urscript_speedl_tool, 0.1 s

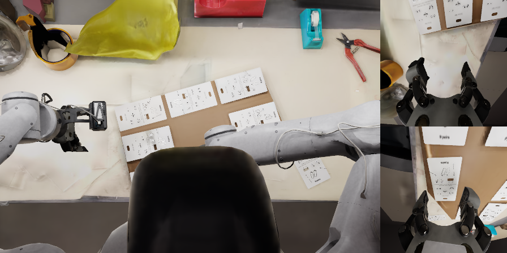R 58 1255 135, -8 100 -2, -27 0 96, 80. L -277 1203 213, 32 95 5, 10 2 -99, 83. Camera 1316, 0 98 19, 100 0 0

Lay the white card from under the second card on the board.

speedl(in_tool([-0.162, -0.023, -0.063, -0.11, 0.09, 0.95]), a=5) # right
rq_move(85) # right
speedl(in_tool([0.000, 0.000, 0.000, 0.00, 0.00, 0.00]), a=5) # left
rq_move(77) # left
